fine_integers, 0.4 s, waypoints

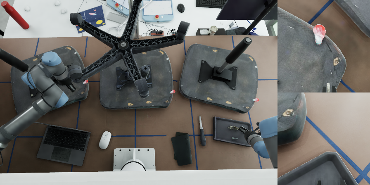R 216 -732 29, 37 -33 -87, -66 -75 0, 35. L 490 397 137, -17 2 -99, -72 -69 11, 13. Camera 124 -29 1131, 32 0 -95, -2 -100 0
21601,-73211,2889,26875,-10178,7171,3519,48968,39722,13706,28338,-12146,-2504,1267

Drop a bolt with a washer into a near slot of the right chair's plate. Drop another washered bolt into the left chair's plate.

21707,-72510,5544,25118,-12190,7027,3501,57034,48212,14650,29629,-12617,-8567,29
